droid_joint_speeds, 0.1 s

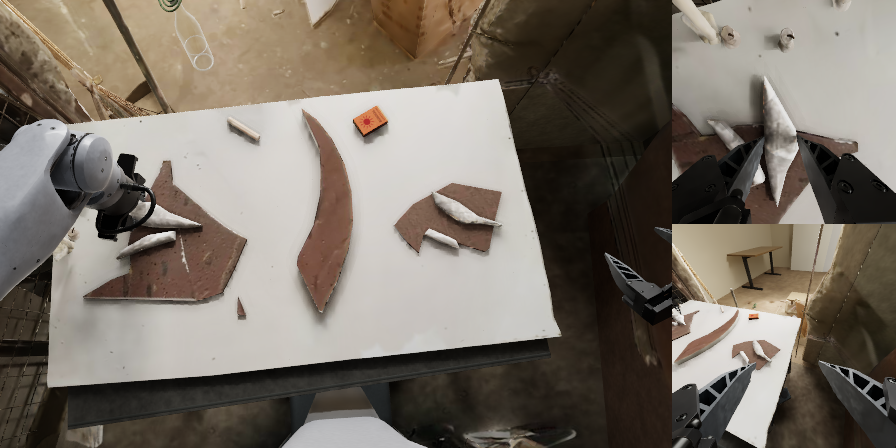R joints 6 50 -32 -120 51 7 35, 250 -400 222, 75 31 -58, 37 -93 -2, 78. L joints 47 -36 -24 -77 -161 -8 69, 398 329 21, -1 1 -100, 98 -20 -1, 41. Camera 149 3 847, 24 -2 -97, -6 -100 0

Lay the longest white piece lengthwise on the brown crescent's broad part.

[0.00, 0.00, 0.00, 0.00, 0.00, 0.00, 0.00, 0.00, -0.04, 0.09, -0.04, -0.15, -0.02, -0.04, 0.12, 1.00]
